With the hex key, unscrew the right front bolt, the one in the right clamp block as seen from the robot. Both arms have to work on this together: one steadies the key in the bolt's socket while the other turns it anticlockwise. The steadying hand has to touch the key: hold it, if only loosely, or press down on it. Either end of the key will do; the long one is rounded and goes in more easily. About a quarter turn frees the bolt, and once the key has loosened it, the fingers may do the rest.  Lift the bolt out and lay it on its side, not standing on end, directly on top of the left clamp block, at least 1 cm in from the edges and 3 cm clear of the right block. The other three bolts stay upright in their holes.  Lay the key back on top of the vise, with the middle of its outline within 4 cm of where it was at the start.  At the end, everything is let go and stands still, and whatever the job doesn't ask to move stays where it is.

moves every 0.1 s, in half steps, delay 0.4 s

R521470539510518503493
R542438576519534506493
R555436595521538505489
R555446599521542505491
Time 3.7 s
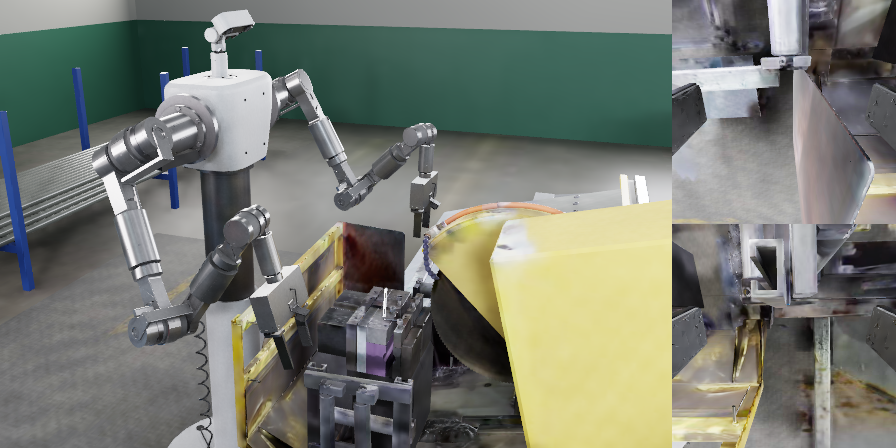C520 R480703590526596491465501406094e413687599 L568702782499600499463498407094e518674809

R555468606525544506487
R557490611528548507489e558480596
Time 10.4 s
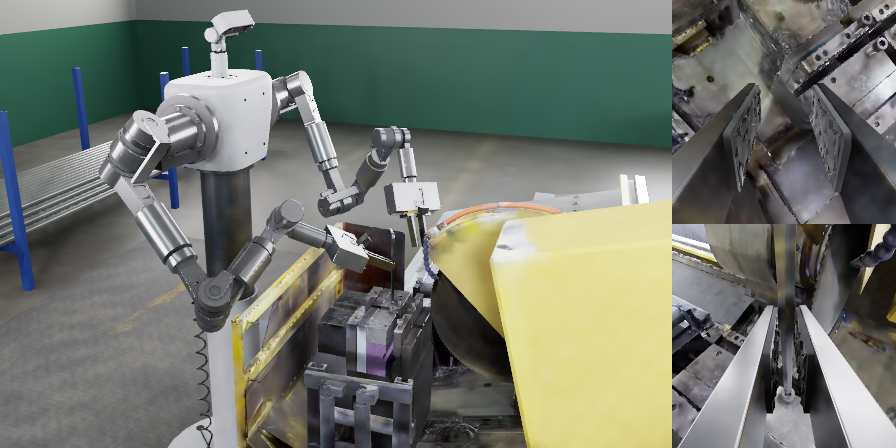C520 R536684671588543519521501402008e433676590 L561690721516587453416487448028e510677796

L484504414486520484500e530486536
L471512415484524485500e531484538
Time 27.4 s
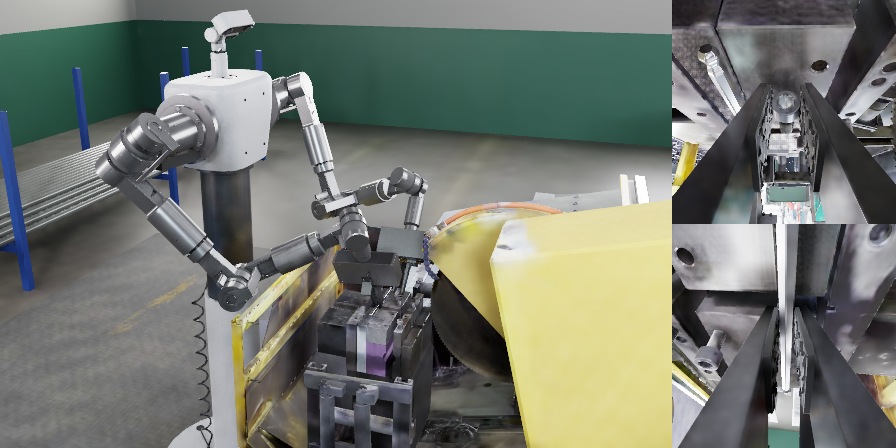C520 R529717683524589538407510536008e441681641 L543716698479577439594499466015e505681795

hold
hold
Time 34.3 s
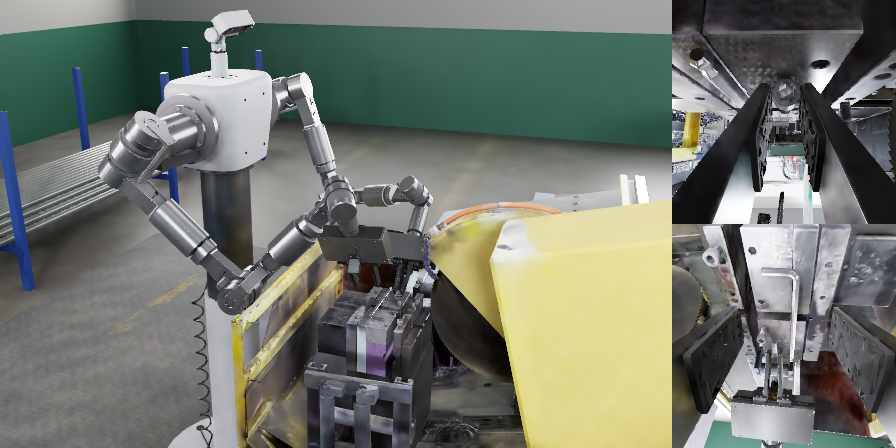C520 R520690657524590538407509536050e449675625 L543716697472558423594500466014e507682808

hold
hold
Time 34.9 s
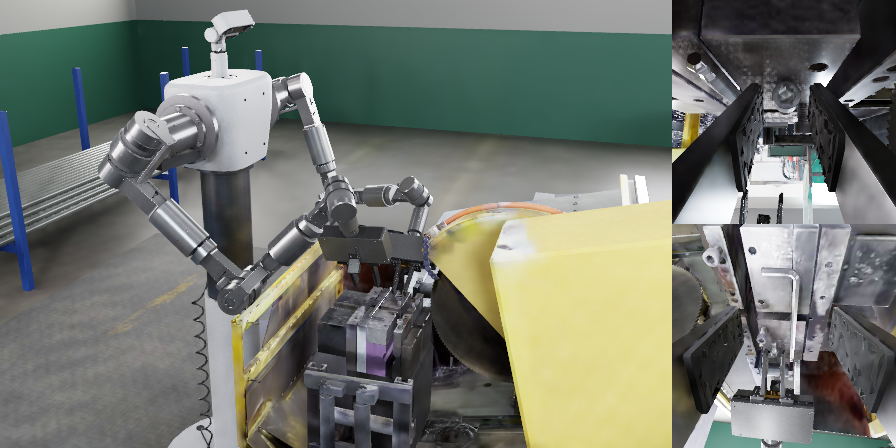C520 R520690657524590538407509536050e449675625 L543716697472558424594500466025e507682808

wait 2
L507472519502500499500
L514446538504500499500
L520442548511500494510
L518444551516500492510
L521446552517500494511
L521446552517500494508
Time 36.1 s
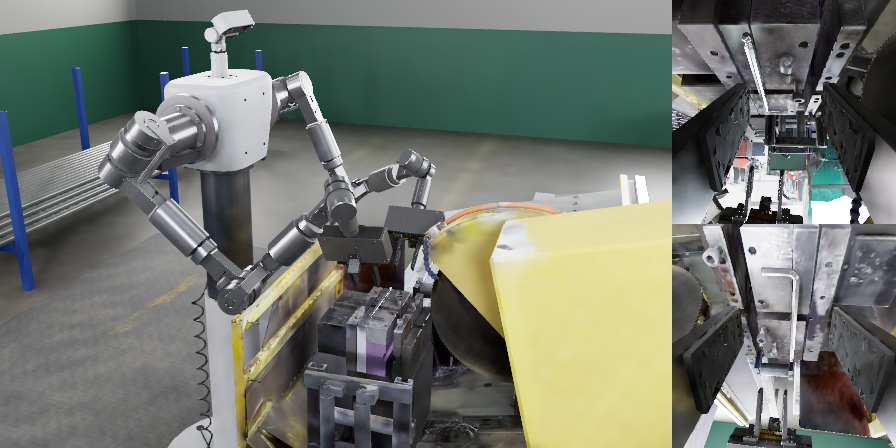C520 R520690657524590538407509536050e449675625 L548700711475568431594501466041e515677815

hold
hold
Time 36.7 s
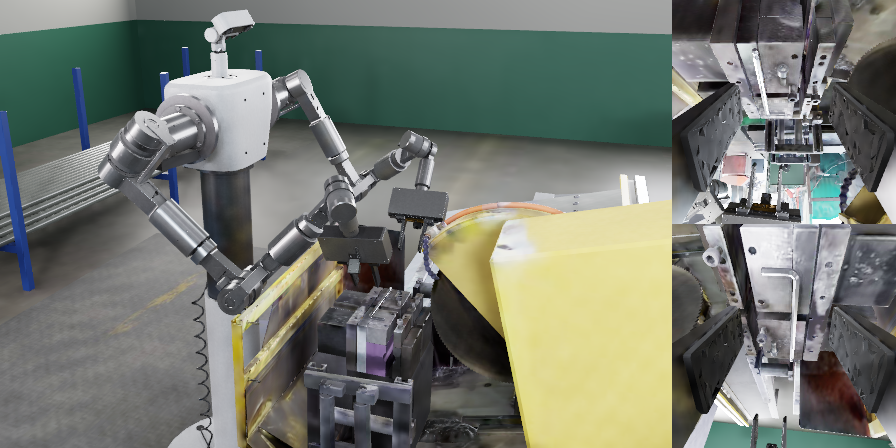C520 R520690657524590538407509536050e449675625 L552693720478574436594499466050e522672818

hold
hold
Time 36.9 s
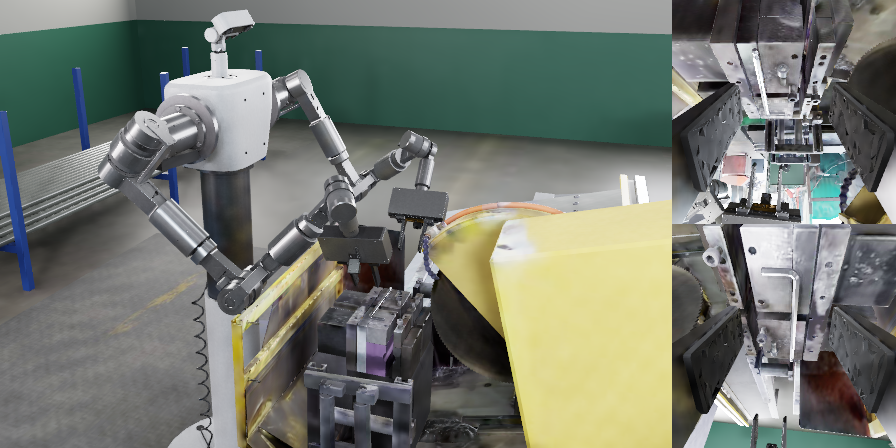C520 R520690657524590538407509536050e449675625 L552693720478574436594499466050e522672818

hold
hold
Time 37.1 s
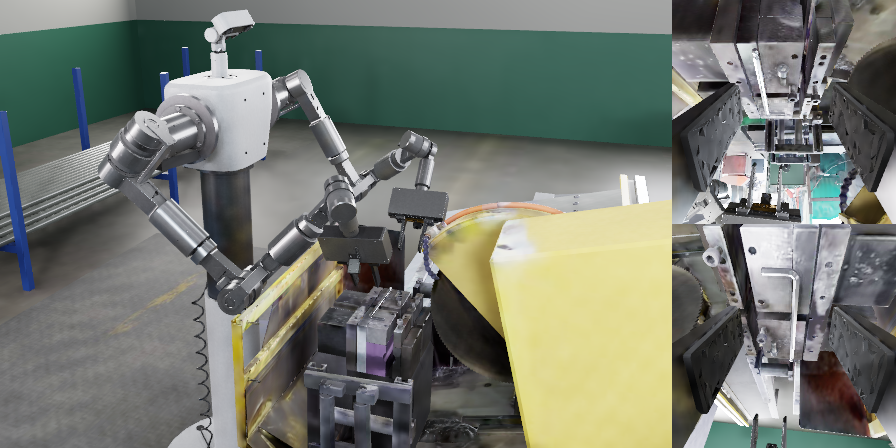C520 R520690657524590538407509536050e449675625 L552693720478574436594499466050e522672818

hold
hold
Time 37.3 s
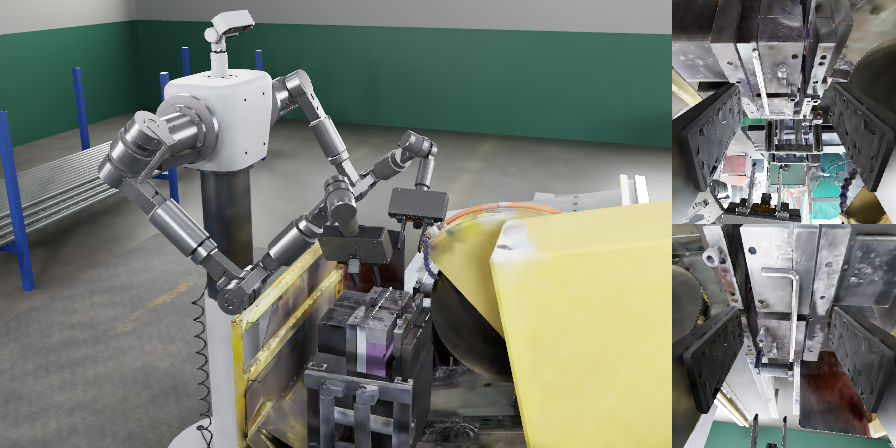C520 R520690657524590538407509536050e449675625 L552693720478574436594499466050e522672818

hold
hold
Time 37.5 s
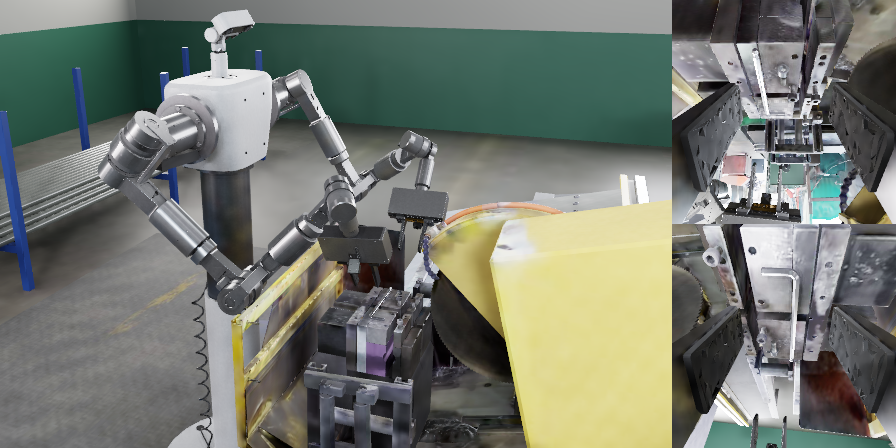C520 R520690657524590538407509536050e449675625 L552693720478574436594499466050e522672818

done
